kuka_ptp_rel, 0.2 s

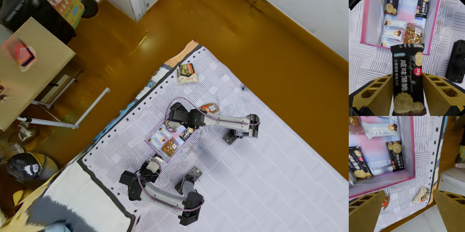R joints 36 103 93 -62 12 -54, 346 -21 178, 38 1 -93, 93 -4 38, 93. L joints 29 88 75 -83 21 105, 238 294 166, 8 -37 -93, -97 -25 2, 50. Camera 281 84 1085, 9 -8 -99, -70 -71 0

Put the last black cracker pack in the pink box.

R: PTP_REL {A1 -3.84, A2 -3.59, A3 -2.89, A4 -0.99, A5 -2.34, A6 -0.67}
R: GRIP(94.3)
L: PTP_REL {A1 -5.21, A2 -1.00, A3 -1.07, A4 1.62, A5 0.11, A6 -4.21}
L: GRIP(46.6)
